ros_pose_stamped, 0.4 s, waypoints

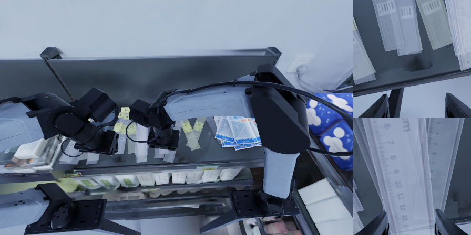R 202 13 53, 13 1 -99, -18 -98 -3, 42. L 175 201 111, 23 -4 -97, -18 -98 0, 55. Camera -89 -1 573, 64 -6 -77, -6 -100 3
right_pose: {position: {x: 0.2025, y: 0.0128, z: 0.0532}, orientation: {x: -0.994, y: 0.091, z: -0.063, w: 0.010}}
right_gripper: {position: 0.0424}
left_pose: {position: {x: 0.1748, y: 0.2010, z: 0.1113}, orientation: {x: 0.989, y: -0.088, z: 0.119, w: 0.010}}
left_gripper: {position: 0.0547}

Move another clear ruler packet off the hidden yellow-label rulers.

right_pose: {position: {x: 0.2014, y: 0.0258, z: 0.0187}, orientation: {x: -0.995, y: 0.071, z: -0.066, w: -0.013}}
right_gripper: {position: 0.0312}
left_pose: {position: {x: 0.1746, y: 0.2012, z: 0.1111}, orientation: {x: 0.989, y: -0.087, z: 0.118, w: 0.010}}
left_gripper: {position: 0.0548}
